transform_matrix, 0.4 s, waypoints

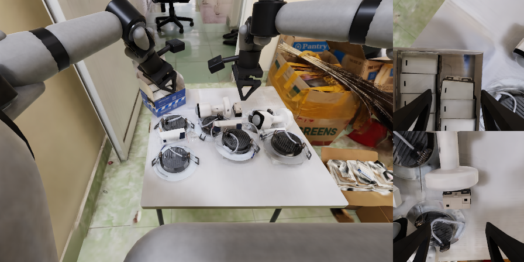R 570 -82 90, 0 0 -100, 100 2 0, 60. L 603 152 88, 30 -31 -90, -75 -66 -2, 53. Base. Camera 63 58 439, 69 0 -72, 0 -100 0
right matrix: -0.019 1.000 0.003 0.570 1.000 0.019 0.000 -0.082 0.000 0.003 -1.000 0.090; gripper: 0.060
left matrix: 0.588 -0.752 0.298 0.603 -0.684 -0.659 -0.312 0.152 0.431 -0.020 -0.902 0.088; gripper: 0.053
base: 0.000 0.000 0.000

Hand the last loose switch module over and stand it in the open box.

right matrix: -0.058 0.998 -0.004 0.567 0.998 0.058 -0.003 -0.080 -0.002 -0.004 -1.000 0.059; gripper: 0.061
left matrix: 0.599 -0.749 0.283 0.598 -0.683 -0.663 -0.308 0.153 0.418 -0.009 -0.908 0.100; gripper: 0.054
